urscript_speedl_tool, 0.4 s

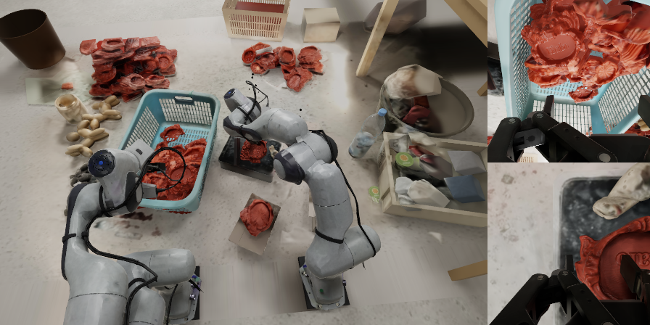R 57 1131 844, 41 91 -5, -32 9 -94, 53. L -376 850 505, -3 88 47, -100 0 -6, 88. Camera 1248, -2 85 53, 100 3 0

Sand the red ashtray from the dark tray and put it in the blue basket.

speedl(in_tool([0.000, 0.001, -0.001, 0.00, 0.00, 0.00]), a=5) # right
rq_move(114) # right
speedl(in_tool([0.000, 0.000, 0.000, 0.00, 0.00, 0.00]), a=5) # left
rq_move(0) # left
